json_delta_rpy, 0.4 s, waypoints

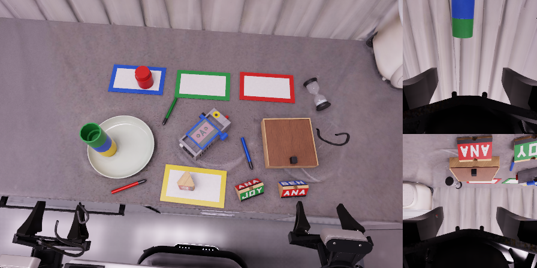R 213 -296 158, 91 -1 -41, 1 100 -1, 86. L 184 290 159, 100 -4 8, 5 100 -4, 86. Camera 152 -26 762, 35 1 -94, 5 -100 1

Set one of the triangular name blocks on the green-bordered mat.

{"right": {"position": {"x": 31.1, "y": 17.1, "z": 4.3}, "rotation": {"roll": -1.4, "pitch": 16.1, "yaw": 2.4}}}
